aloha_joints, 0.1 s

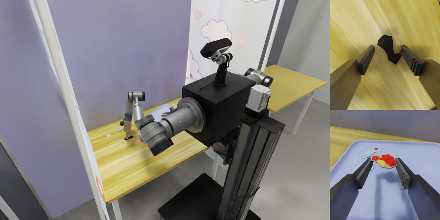R joints 97 -108 -95 -88 -4 35 -14, 503 -106 51, 86 21 -47, 23 -97 -1, 38. L joints -124 -114 110 -71 17 109 -77, 501 226 36, 9 12 -99, 80 -61 0, 43. Camera -445 691 940, 63 -53 -56, -65 -76 0
[-2.160, -1.992, 1.919, -1.237, 0.296, 1.901, -1.348, 0.46, 1.690, -1.887, -1.657, -1.527, -0.076, 0.607, -0.248, 0.41]

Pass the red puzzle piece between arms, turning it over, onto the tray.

[-2.145, -1.979, 1.912, -1.237, 0.294, 1.875, -1.341, 0.45, 1.690, -1.887, -1.657, -1.527, -0.076, 0.607, -0.248, 0.29]
